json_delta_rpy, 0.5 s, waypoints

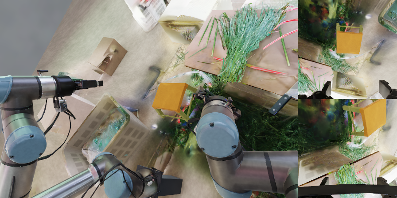R 402 -60 579, 61 22 -76, 39 76 53, 87. L 373 373 799, 51 1 -86, 0 100 0, 87. Camera 158 -208 1134, 31 61 -73, 24 -79 -56

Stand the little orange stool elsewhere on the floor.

{"right": {"position": {"x": 7.9, "y": 198.0, "z": -143.8}, "rotation": {"roll": 21.1, "pitch": 0.0, "yaw": -16.5}}}
